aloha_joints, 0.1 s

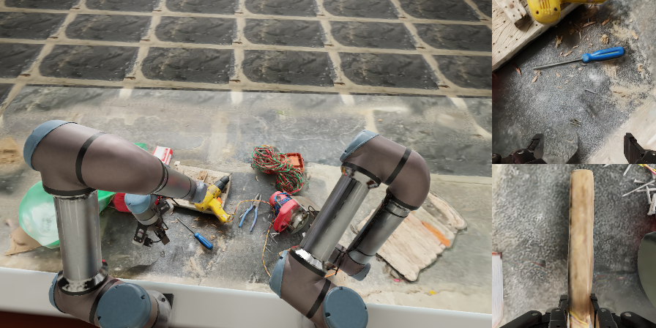R joints 55 -28 143 -206 -88 36, 337 -346 61, 3 1 -100, 94 34 3, 26. L joints 73 -59 124 24 90 33, 311 320 222, 0 0 -100, -77 -64 0, 87. Camera -93 -15 1308, 57 -1 -82, 1 -100 2
[1.271, -1.023, 2.170, 0.420, 1.578, 0.581, 0.99, 0.960, -0.488, 2.494, -3.589, -1.538, 0.625, 0.30]

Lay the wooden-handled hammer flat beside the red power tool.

[1.271, -1.023, 2.170, 0.420, 1.578, 0.581, 1.00, 0.965, -0.480, 2.489, -3.592, -1.539, 0.629, 0.00]
